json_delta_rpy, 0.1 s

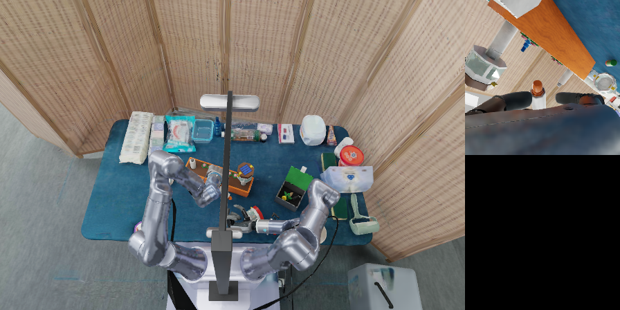R 267 -30 122, 94 31 -11, -31 73 -60, 28, tips -11 100 117, -23 130 134, -28 82 85, -45 82 78, -63 85 73. L 338 39 175, -30 -3 -95, 94 -20 -29, 25, tips -5 93 119, 14 120 146, 16 84 79, 34 89 74, 51 88 66. Camera -188 -7 1331, 52 -1 -85, 2 -100 3

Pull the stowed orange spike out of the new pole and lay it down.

{"right": {"grip": 0.30}, "left": {"position": {"x": -0.6, "y": -1.2, "z": -0.5}, "rotation": {"roll": 0.0, "pitch": 0.2, "yaw": -0.1}, "grip": 0.00}}
